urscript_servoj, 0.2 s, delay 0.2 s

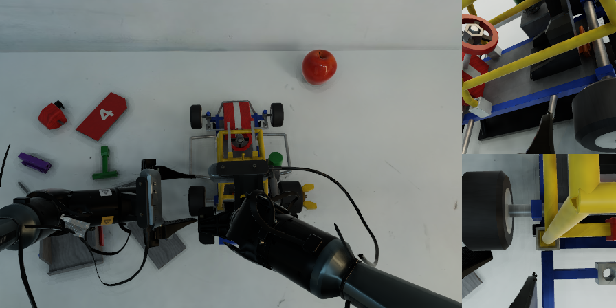R joints 49 111 -83 -22 52 57, 333 -4 94, 39 2 -92, 4 -100 0, 97. L joints -1 115 -56 89 -58 -7, 385 96 75, 29 -85 -44, -86 -4 -50, 69. Camera 97 23 684, 53 0 -85, -1 -100 0
servoj([0.8587, 1.9333, -1.4554, -0.3806, 0.9058, 0.9983]) # right
rq_move(7) # right
servoj([-0.0183, 2.0053, -0.9808, 1.5509, -1.0095, -0.1262]) # left
rq_move(78) # left

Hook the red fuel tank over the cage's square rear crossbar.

servoj([0.8210, 1.8331, -1.5406, -0.2557, 1.0435, 0.9896]) # right
servoj([0.1319, 1.9174, -0.9434, 1.6006, -1.0067, -0.2432]) # left
rq_move(77) # left
